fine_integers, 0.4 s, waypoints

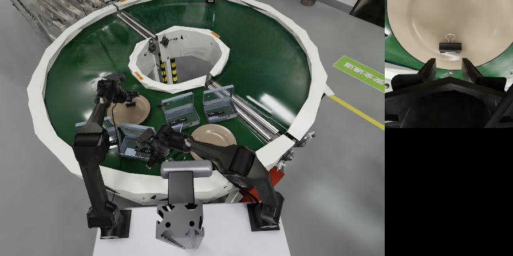R 234 107 85, 13 19 -97, -76 65 2, 38. L 554 294 99, 46 2 -89, -10 99 -3, 38. Camera -128 -18 877, 54 -2 -84, -6 -100 -2
23397,10709,8491,-12242,26685,1762,3805,55368,29354,9872,-1465,26538,-69,3795

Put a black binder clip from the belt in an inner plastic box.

23250,10406,5990,-11636,27347,1362,3850,55375,29354,9884,-1465,26535,-70,3824
